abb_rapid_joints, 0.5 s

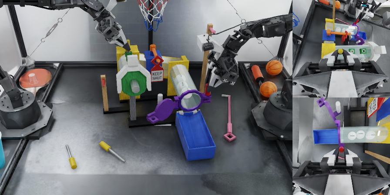R joints -6 -31 48 7 48 -17, 8 -186 163, -6 43 -90, 99 14 0, 18. L joints 30 -15 24 -30 49 31, 127 85 250, -6 -66 -75, -97 -14 20, 17. Camera -830 7 729, 81 1 -59, 1 -100 0
T_ROB_R: MoveAbsJ [-6.1,-30.8,47.9,6.5,47.8,-17.2], vmax, fine, tool0;
T_ROB_R: g_MoveTo 17.6;
T_ROB_L: MoveAbsJ [29.6,-14.5,24.4,-30.0,48.5,31.5], vmax, fine, tool0;
T_ROB_L: g_MoveTo 16.7;

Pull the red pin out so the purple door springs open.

T_ROB_R: MoveAbsJ [-6.3,-30.8,48.0,6.9,47.7,-17.4], vmax, fine, tool0;
T_ROB_R: g_MoveTo 37.5;
T_ROB_L: MoveAbsJ [29.6,-14.6,24.5,-30.2,48.8,31.7], vmax, fine, tool0;
T_ROB_L: g_MoveTo 35.6;
